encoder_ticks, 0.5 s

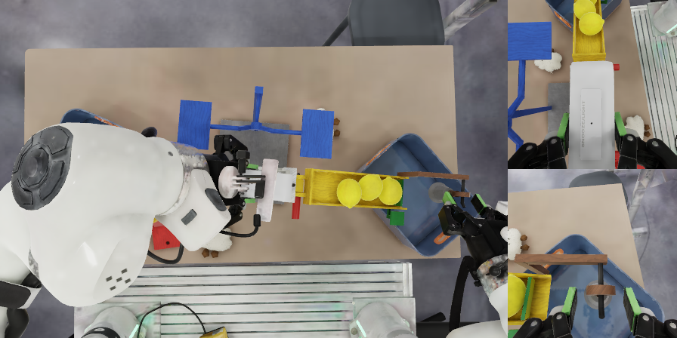R joints 16 -57 -28 -167 -43 150 28, 415 -460 222, 67 -5 -74, -8 -100 -1, 53. L joints -11 -2 -21 -95 -28 106 70, 455 -8 357, -4 -50 -87, -100 8 0, 47. Camera 460 -8 931, 3 -2 -100, -1 -100 2
2229,1394,1725,148,1557,3752,2370,53,1926,2029,1807,961,1731,3257,2842,47

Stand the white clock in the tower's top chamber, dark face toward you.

2240,1304,1750,149,1590,3657,2352,53,1925,2028,1806,949,1731,3268,2846,7
